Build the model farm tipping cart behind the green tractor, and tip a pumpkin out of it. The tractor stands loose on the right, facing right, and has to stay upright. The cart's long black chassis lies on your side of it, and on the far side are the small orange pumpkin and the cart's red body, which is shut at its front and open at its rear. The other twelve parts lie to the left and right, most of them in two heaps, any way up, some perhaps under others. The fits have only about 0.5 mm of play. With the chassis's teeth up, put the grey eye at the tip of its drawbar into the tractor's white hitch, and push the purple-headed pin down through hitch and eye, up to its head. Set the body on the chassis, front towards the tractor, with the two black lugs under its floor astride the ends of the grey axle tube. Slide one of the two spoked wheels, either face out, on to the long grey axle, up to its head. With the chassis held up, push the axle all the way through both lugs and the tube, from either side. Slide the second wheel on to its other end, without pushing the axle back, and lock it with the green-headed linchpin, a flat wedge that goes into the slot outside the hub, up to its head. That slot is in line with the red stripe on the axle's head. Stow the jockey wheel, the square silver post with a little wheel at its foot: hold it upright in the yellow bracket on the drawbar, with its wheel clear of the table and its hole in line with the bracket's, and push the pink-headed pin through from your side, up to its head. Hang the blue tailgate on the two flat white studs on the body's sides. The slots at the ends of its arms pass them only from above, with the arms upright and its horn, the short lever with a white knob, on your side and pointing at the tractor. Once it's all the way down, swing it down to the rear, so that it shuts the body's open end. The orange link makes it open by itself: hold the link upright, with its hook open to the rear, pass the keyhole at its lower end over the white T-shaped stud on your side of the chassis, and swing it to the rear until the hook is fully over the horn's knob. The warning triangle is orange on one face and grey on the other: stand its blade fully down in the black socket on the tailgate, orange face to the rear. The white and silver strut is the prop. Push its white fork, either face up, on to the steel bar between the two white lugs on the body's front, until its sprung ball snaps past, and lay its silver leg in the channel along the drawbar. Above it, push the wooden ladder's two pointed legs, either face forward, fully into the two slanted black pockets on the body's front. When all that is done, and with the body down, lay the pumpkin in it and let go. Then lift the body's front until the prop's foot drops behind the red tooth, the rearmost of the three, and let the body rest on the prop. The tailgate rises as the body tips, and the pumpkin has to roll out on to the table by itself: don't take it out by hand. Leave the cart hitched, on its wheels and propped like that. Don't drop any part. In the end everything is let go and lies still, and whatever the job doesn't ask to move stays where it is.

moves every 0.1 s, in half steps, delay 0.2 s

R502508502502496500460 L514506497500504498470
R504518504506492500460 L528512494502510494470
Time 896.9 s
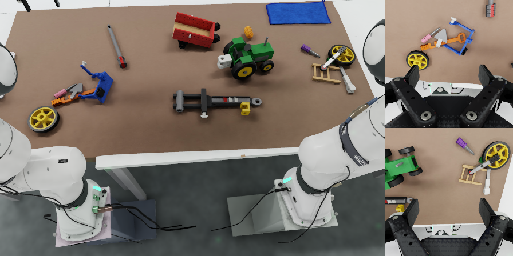C563 R617644449501600492600499502087e608587336 L386644427506598479598498519087e395589324

R507534509510482501460 L555524488505518488470
R509548511516476501463 L579534481505526484486
R512548505516474499478 L584536475507526482500
R514548499518474499488 L588534468507528482500
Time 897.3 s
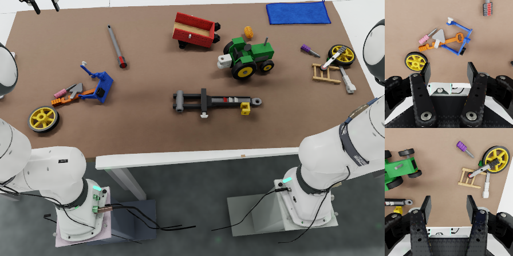C563 R617648452502600496600499507045e608587335 L391646427508598479599495513057e395589323

R516546493518472499500 L591534462509530481500
R517546491520470497500 L593534460511532481500
R519548489522468497500 L595536458513532481500
R517550489522468495500 L595536458513532481500
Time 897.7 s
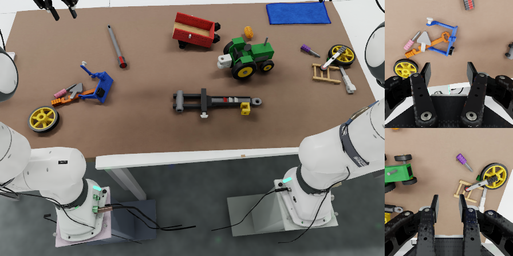C563 R618656455502600504598498520033e608587333 L403652425513597480599487499057e397588320

R517550489522468495500 L595536458513532481500
R517550489520468493500 L595538458513532479500
R517548491520468493500 L593538458513532479500
R516548493520468493500 L593538460513532479500
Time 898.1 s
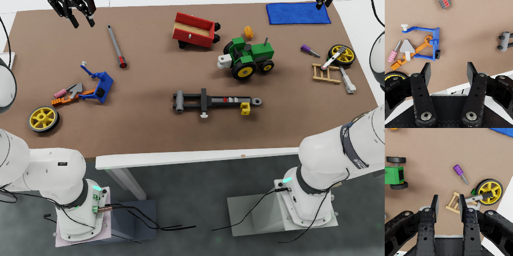C563 R620664457502599513595494532033e609586329 L416657422517597482597480485057e398587315

R516546493521470491500 L593538460515530481500
R514546493521470491500 L593536460515530481500
R512546493521470491500 L593534460515530481500
R512546493521468489500 L591534460515530481500
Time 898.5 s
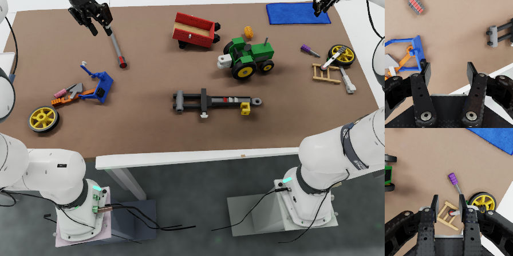C563 R622672459502598522589488545033e609586328 L429663419523596484591473469057e399587312

R510544493521468489500 L591534462517530481500
R510544495521470489500 L589534462517530481500
R508544495521470489500 L591534462517530481500
R506544498521470489500 L591534462519530481500
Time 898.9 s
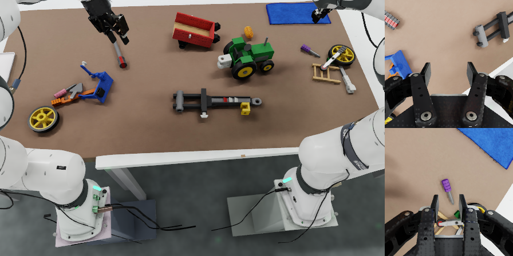C563 R625681461503595531580479556033e610586327 L443668416529595486583468454057e400587309

R506544500519472489500 L589532462519530481500
R504542502517476491500 L589532462519530481500
R504540506514478493500 L587532462519530481500
R503538508514480493500 L587532464519530481500
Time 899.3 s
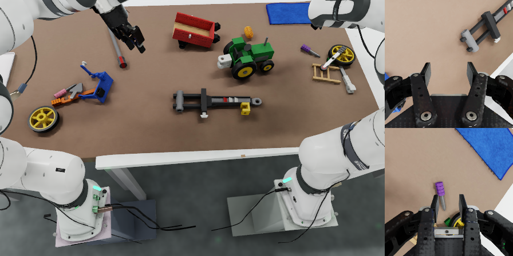C563 R627688461504591541569467564033e610586328 L459675412535593488571465438057e401587308

R503532510512482495500 L586532466521528481500
R503528508510486495500 L588534468521528483500
R501524508510488495500 L588534468521528483500
R502518506508490497500 L588536470519528483500
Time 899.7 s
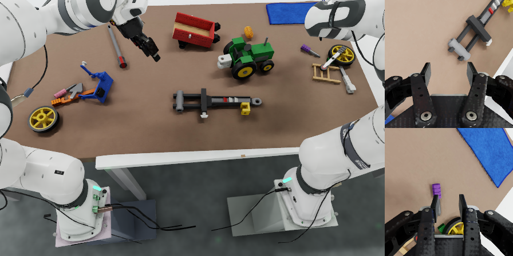C563 R627694462504588547562461568033e610586330 L472680409541591491558466426057e402587307

R500516506508492497500 L590538472519530483500
R502514504506492496500 L590542476519530483500
R502512504506494496500 L593544480519528483500
R502512504506494498500 L593546480521528483500
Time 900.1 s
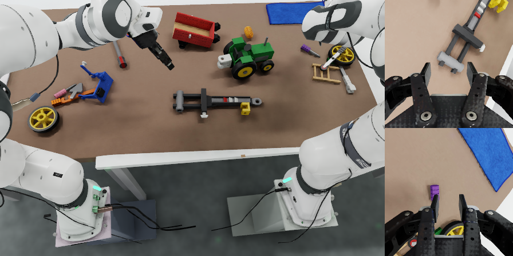C563 R628696463504587550558458570033e610586332 L485684404546589493545471415057e403587308

R502510504506494498500 L593544480521528483500
R502508502504496498500 L593544480521528485500
R502504502 L593544480521528485500
L593542480521526485500
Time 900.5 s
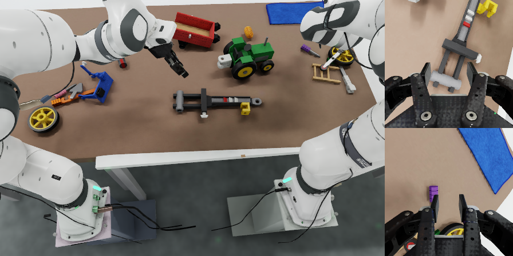C563 R628698464503586551556456570033e610587334 L498690401552586496530477408057e406588312

L595542480523526485500
L595540482523526485500
L583532487519522487500
L577526493517520489500
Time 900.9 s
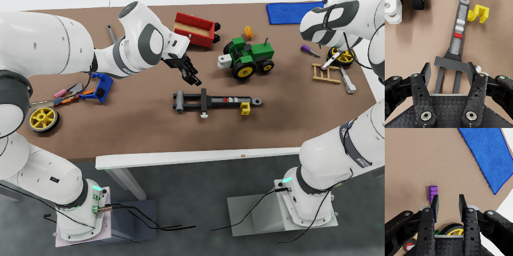C563 R628698464503586552555455570033e610587334 L511696398556583498517486402057e410589317

L568520498515516489500
L560516502513514489500
L554514501511512491500
L546512501509510493500
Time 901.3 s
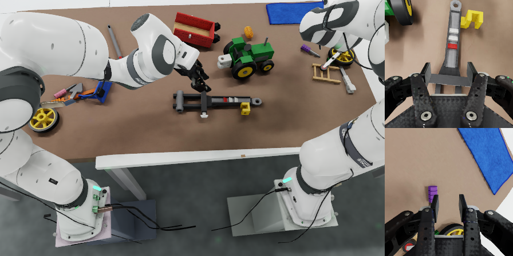C563 R628698464503585552555455570033e610587334 L518700396558581499509492401057e413590321

L542508501509508493500
L536504502507506492500
L532504502507506492500
L532504502506506494500
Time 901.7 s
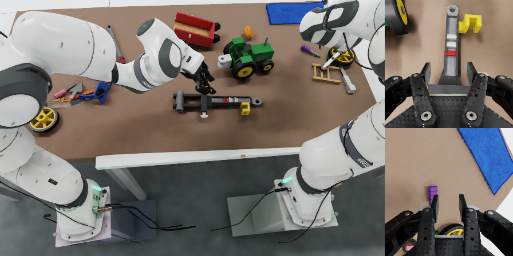C563 R628698464503585552555455570033e610587334 L523702395560580499504496400057e415591324

L532504502506504494500
L534506502506504494500
L534506500506504494500
L528504502504504494500
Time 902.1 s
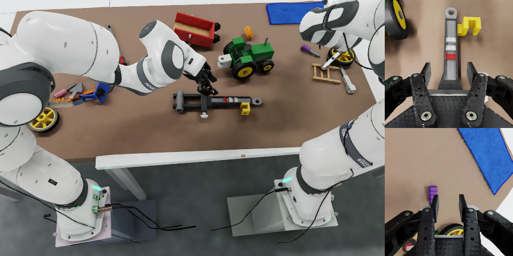C563 R628698464503585552555455570033e610587334 L525703394561579500502498400057e416592325

L524502504502502494500
L520500505502502494500
L518500505
L516500505
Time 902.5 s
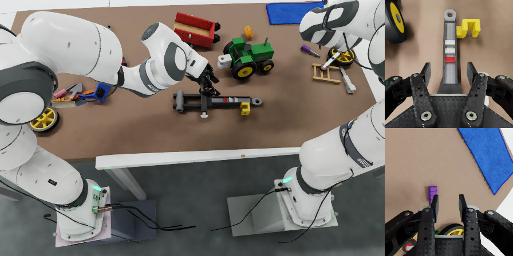C563 R628698464503585552555455570033e610587334 L527703394561579500501499400057e417592326

L516500505
L514500505
L512500503
L506500500
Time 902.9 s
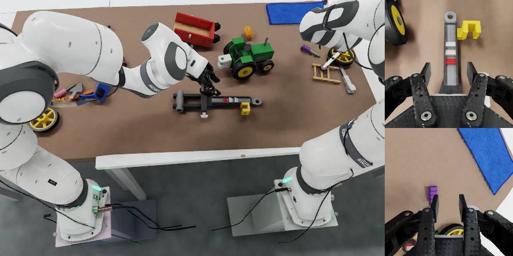C563 R628698464503585552555455570033e610587334 L528703394562578500500500400057e417592327

hold
hold
hold
hold
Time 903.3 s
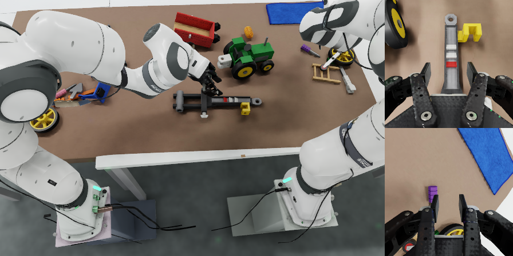C563 R628698464503585552555455570033e610587334 L529703395563578500500500400057e418593328

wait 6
L498506498
L498514498
L500534494
L501556490
L503574488
L505584488
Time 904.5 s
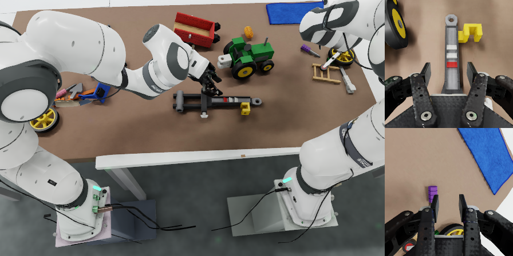C563 R628698464503585552555455570033e610587334 L529705395564577500500500400057e419594329

L509582491
L512572495
L514552499
L520540503
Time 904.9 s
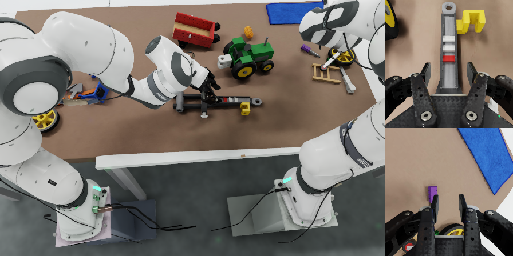C563 R628698464503585552555455570033e610587334 L529715393563578500500500400057e422596333

L520532505
L520526507
L518524505
L516522505
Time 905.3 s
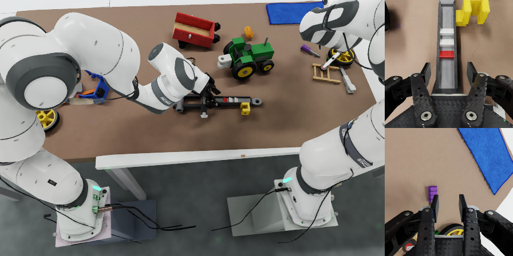C563 R628698464503585552555455570033e610587334 L530721392563578500500500400057e424598337

L514520505
L514518505
L512516505
L512514505
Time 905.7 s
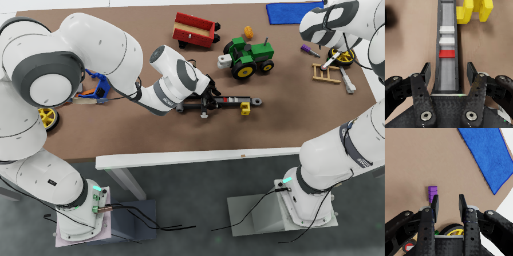C563 R628698464503585552555455570033e610587334 L530724392563578500500500400057e425600339

L512512505
L512512505
L510512505
L510512505
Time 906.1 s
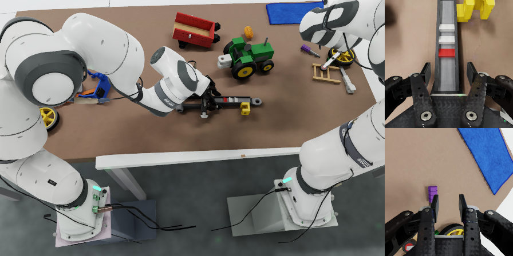C563 R628698464503585552555455570033e610587334 L530725392563578500500500400057e426600340

L510512505
L510510507
L512508507
L512506507
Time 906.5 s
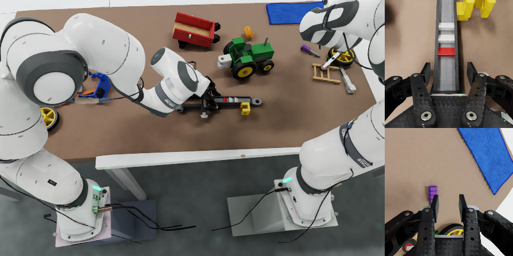C563 R628698464503585552555455570033e610587334 L530726392563578500500500400057e426601340

L510506507
L510506505
L508506505
L506504504
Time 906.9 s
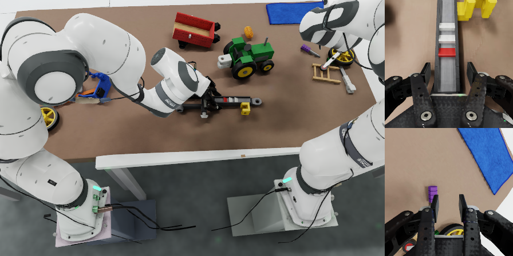C563 R628698464503585552555455570033e610587334 L531726393563578500500500400057e426601341

L504502504
hold
hold
L496500500
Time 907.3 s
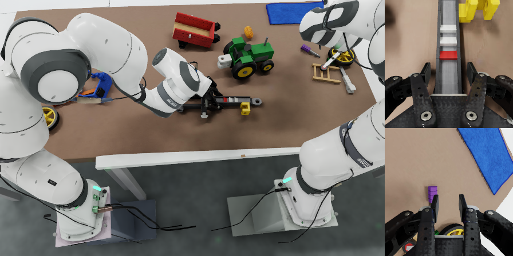C563 R628698464503585552555455570033e610587334 L532726393563578500500500400057e427602342

L496500498
L496500498
L496500498
L496500498
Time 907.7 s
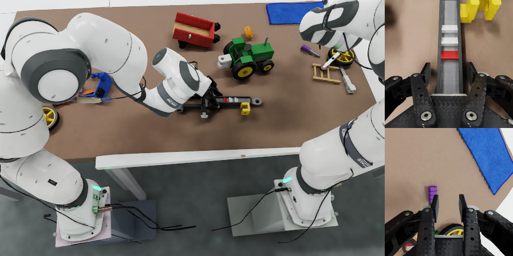C563 R628698464503585552555455570033e610587334 L532726394563577500500500400057e427602342

L496500498
L496500498
L498502496
L498502496
L498504496
L498504496
L498506496
L498508496
L498508496
L498508496
L498508496
L498508496
L498508496
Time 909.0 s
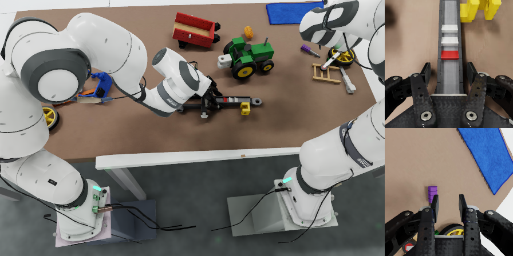C563 R628698464503585552555455570033e610587334 L532726394563577500500500400057e427602342

L498508496
L498508498
L498508498
L498508498
L498508498
L498508498
L498508498
L498508498
L498508498
L498508498
L498506498
L498504498
L498500498
L498496498
L498490498
L498484498
L498480498
L498476498
L498474498
L498472496
L498472498
L498472496
L498472498
L498472496
L498472496
L496472496
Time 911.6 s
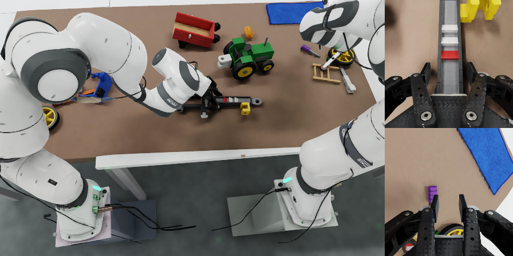C563 R628698464503585552555455570033e610587334 L532726394563577500500500400057e427602342

L496474496
L494482496
L492492497
L492500499
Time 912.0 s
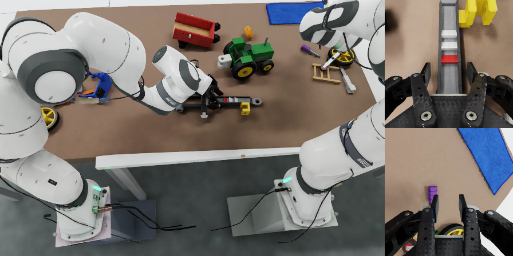C563 R628698464503585552555455570033e610587334 L533723393563577500499500400057e426601341

L496504502
L500506502
L504504502
L506502502
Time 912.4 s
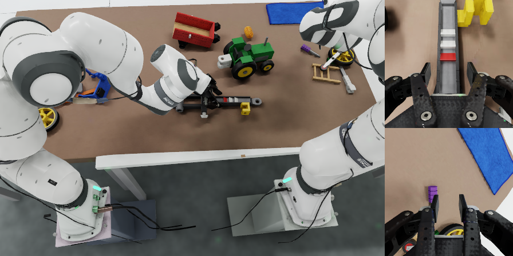C563 R628698464503585552555455570033e610587334 L531723393563578500500500400057e425600339

L506502502
L504502502
L504502502
L504502504
L504502504
L504502504502500500460
L504502504502500500460
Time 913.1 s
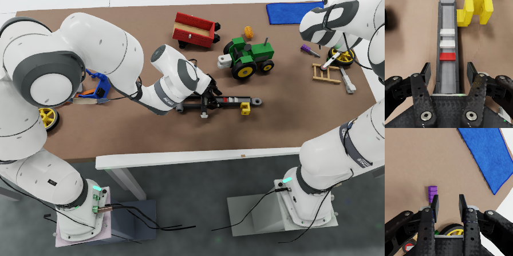C563 R628698464503585552555455570033e610587334 L531723393563578500500500400057e425600339

L504502502502500500460
L504502502502500500460
L504502502502500500467
L504502502502500500467
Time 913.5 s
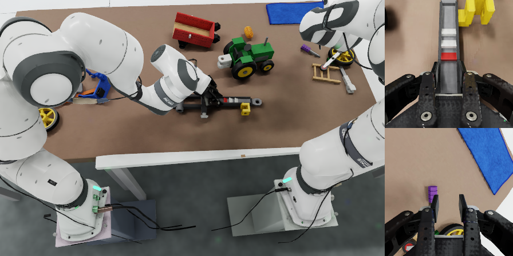C563 R628698464503585552555455570033e610587334 L531723393563578500500500400033e425600339

L504502502502500500467
L504502502
L504502502
L504502502
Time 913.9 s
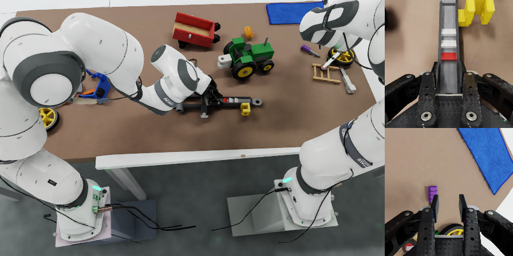C563 R628698464503585552555455570033e610587334 L531723393563578500500501400033e425600339

L502502502
L502494502
L502486502
L498464504
L494442506
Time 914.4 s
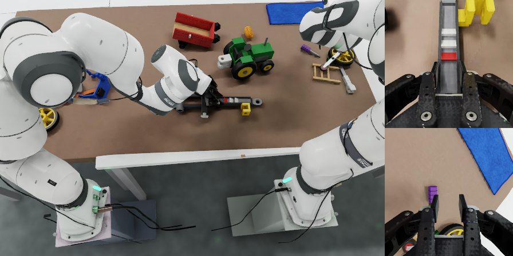C563 R628698464503585552555455570033e610587334 L532723393563578501500501400033e425600339

L471416514498494498490
L447392519498490496490
L421394519496488494490
L399406517496490494490
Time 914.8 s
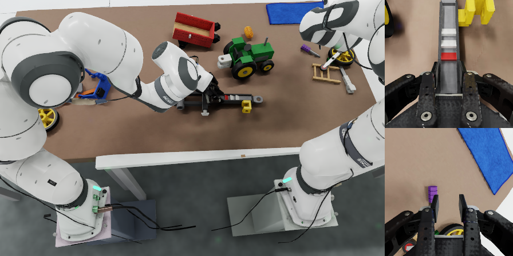C563 R628698464503585552555455570033e610587334 L532717396563578502501502400033e423598336

L387426511496490496490
L381446508496488496490
L383458508496488494490
L387466507497490492490
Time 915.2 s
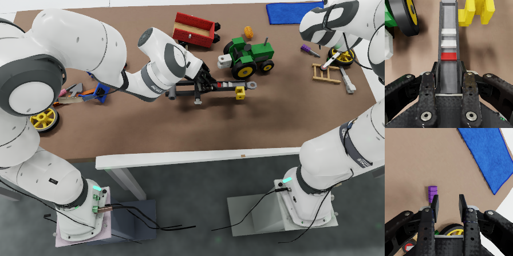C563 R628698464503585552555455570033e610587334 L521708403564577506506503400033e417593330

L387470509499490492490
L387472513499492490490
L389470513499490490490
L391472513499492488490
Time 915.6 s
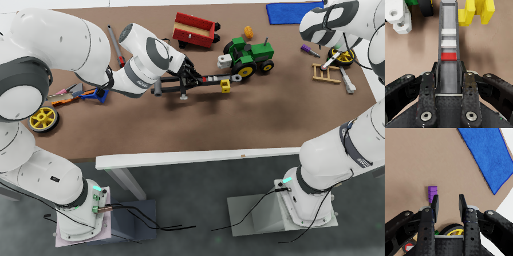C563 R628698464503585552555455570033e610587334 L506707408564576509511502401033e413591326

L393472511501490488490
L397474509501490486490
L401484510501490486490
L403492508501490486490
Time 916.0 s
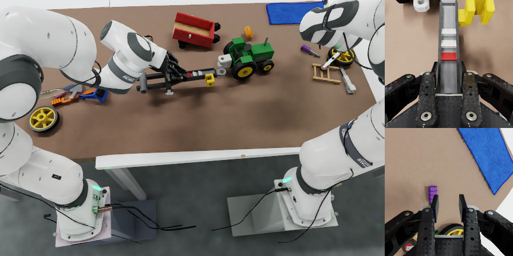C563 R628698464503585552555455570033e610587334 L493708413565575511515501401033e409590324

L409498508501492486490
L425510509501490486490
L441522512501490484490
L483520511501492486490
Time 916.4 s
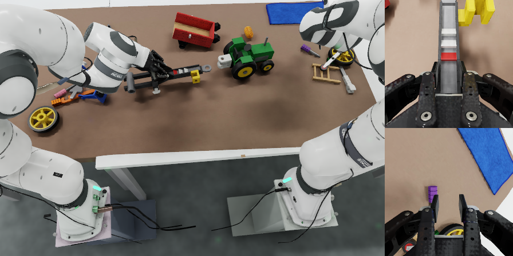C563 R628698464503585552555455570033e610587334 L478711418566574514521501402033e407590325

L521518511501496488490
L532506508501496490490
L545492515503496490490
L547486517503496492490
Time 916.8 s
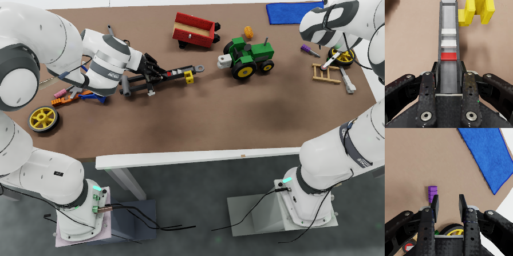C563 R628698464503585552555455570033e610587334 L475716419567572516523500403033e407590327

L547482517505498492490
L543482515503496492490
L537484514503496492490
L531484512501494492490
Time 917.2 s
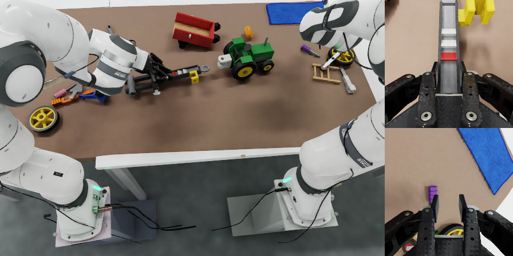C563 R628698464503585552555455570033e610587334 L481716420568572515522500402033e408592331

L529484512501494492490
L529484510501494492490
L525482510501494492490
L524482508500494494490
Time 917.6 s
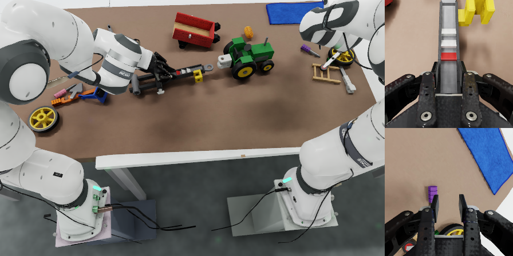C563 R628698464503585552555455570033e610587334 L485716421568571515522501402033e409593333

L522482507500494494490
L518482505500494494490
L514482505499492492490
L512482505499492492490
